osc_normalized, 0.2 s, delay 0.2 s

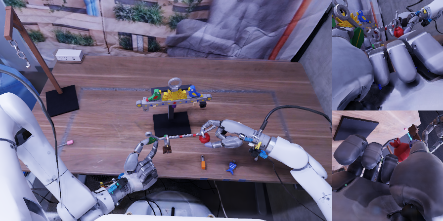R 407 -111 183, -24 82 -52, -95 -31 -5, 36, tips -51 -142 240, -49 -189 241, -19 -135 143, 4 -133 146, 21 -137 140. L 365 81 222, 58 -46 67, 15 -75 -65, 22, tips -78 151 215, -80 184 217, -35 141 113, -14 141 110, 7 145 107. Camera 30 10 881, 58 4 -81, 6 -100 0

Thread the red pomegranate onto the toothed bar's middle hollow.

[-0.014, 0.062, -0.010, 0.162, 0.028, 0.001, 1.00, 0.000, 0.000, 0.000, 0.000, 0.000, 0.000, 0.000, 0.000, 0.000, 0.000, 0.000, 0.000, 0.000, 0.000, 0.000, 0.000, 0.000, 0.000, 0.000, 0.000, 0.000, 1.00, 0.000, 0.000, 0.000, 0.000, 0.000, 0.000, 0.000, 0.000, 0.000, 0.000, 0.000, 0.000, 0.000, 0.000, 0.000]
